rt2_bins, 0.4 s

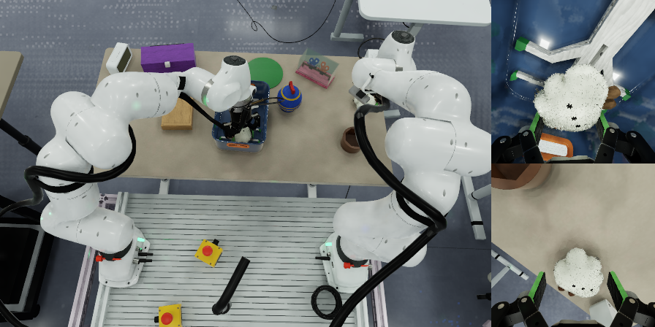R 565 -498 61, -1 0 -100, 69 72 -1, 89. L 387 -14 36, -27 -6 -96, 42 -91 -6, 74. Camera -184 -23 1149, 39 0 -92, 3 -100 2

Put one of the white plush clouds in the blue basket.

0 128 128 128 128 128 128 0 128 129 130 128 128 128 159
